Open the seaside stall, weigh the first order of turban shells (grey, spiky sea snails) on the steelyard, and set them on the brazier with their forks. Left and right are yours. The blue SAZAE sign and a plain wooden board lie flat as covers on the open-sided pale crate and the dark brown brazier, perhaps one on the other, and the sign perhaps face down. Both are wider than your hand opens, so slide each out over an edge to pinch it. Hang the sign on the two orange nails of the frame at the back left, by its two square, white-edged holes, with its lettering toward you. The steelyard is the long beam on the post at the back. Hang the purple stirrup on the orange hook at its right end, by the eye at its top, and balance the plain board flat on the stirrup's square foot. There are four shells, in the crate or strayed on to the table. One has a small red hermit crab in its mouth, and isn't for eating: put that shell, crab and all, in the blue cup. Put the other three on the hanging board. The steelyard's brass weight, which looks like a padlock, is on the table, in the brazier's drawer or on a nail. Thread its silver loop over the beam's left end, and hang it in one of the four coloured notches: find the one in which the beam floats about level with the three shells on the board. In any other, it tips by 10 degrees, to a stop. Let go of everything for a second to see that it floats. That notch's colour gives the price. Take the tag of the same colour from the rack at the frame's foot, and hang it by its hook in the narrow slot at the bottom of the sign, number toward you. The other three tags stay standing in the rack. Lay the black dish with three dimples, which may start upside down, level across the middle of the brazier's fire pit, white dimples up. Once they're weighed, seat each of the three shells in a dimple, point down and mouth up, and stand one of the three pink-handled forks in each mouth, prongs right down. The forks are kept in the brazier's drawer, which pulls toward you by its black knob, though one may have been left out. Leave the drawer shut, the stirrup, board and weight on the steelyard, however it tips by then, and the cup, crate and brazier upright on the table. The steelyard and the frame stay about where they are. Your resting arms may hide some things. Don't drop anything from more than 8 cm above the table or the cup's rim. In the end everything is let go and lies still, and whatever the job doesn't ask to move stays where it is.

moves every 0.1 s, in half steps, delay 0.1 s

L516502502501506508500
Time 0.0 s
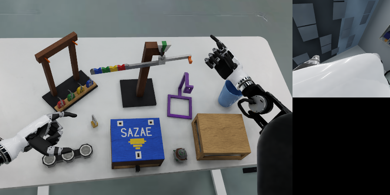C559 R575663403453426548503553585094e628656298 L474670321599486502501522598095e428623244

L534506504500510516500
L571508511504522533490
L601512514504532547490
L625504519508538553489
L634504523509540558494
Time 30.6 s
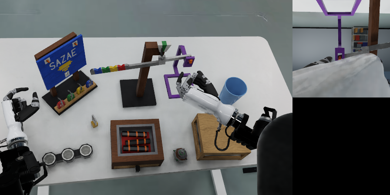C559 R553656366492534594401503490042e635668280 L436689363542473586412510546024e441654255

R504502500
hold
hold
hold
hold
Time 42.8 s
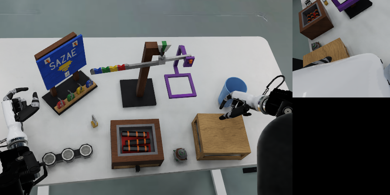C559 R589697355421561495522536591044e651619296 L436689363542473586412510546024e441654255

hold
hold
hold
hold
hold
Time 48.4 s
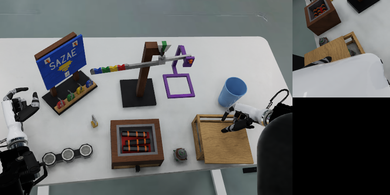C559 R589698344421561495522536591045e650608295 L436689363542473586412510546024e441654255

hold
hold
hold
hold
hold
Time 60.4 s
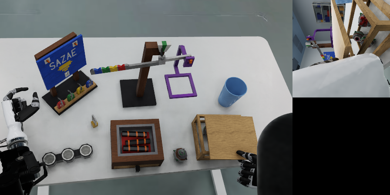C559 R592692319449509586505600493006e664608272 L436689363542473586412510546025e441654255

hold
hold
hold
hold
hold
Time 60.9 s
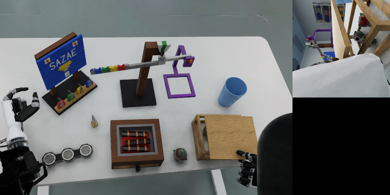C559 R592691319449509586505600493006e664608272 L436689363542473586412510546025e441654255

hold
hold
hold
hold
hold
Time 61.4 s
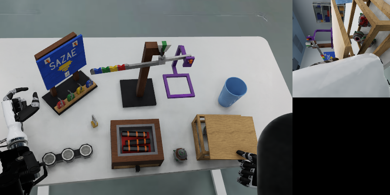C559 R592691320449509586505600493006e664608272 L436689363542473586412510546025e441654255

hold
hold
hold
R489492511500496500499
R475484519
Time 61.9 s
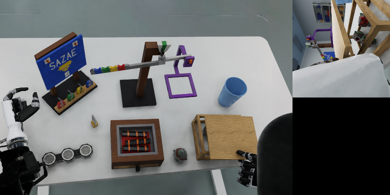C559 R592691320449509585505600493006e663608273 L436689363542473586412510546025e441654255

R448466544500490500499
R424452559500484502499
R411452582500484502499
R411464588498488502499
R409480598498492500499
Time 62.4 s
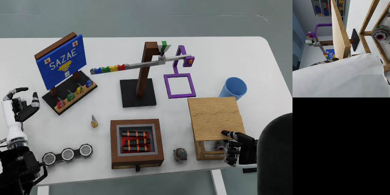C559 R577682334442510581505600492006e657607285 L436689363542473586412510546025e441654255

R413494602494494497499
R415502600492496497499
R420504597494498497499
R439506569
R458504543498498500499
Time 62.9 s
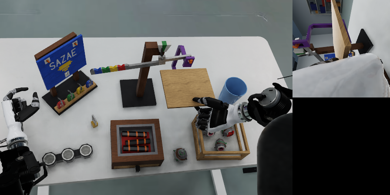C559 R558681359440514579506599487006e639608304 L436689363542473586412510546025e441654255

R482504518
R493502505e485492506
Re492490503
hold
hold
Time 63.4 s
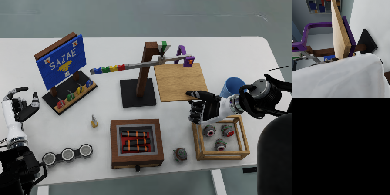C559 R554681363439514578506599487006e633608308 L436689363542473586412510546025e441654255

hold
hold
hold
hold
hold
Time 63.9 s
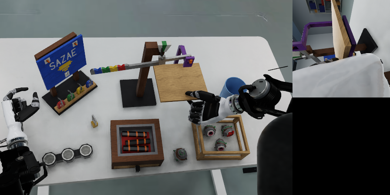C559 R554681362439515578506599486006e632608308 L436689363542473586412510546025e441654255

hold
hold
hold
hold
hold
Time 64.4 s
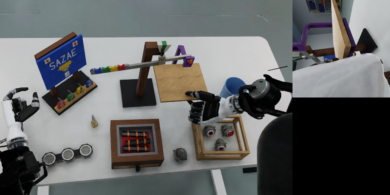C559 R554681362439515578506599486006e632608308 L436689363542473586412510546025e441654255

hold
hold
hold
hold
hold
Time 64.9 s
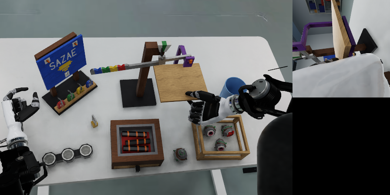C559 R554681362439515578506599486006e632608308 L436689363542473586412510546025e441654255

hold
hold
hold
hold
hold
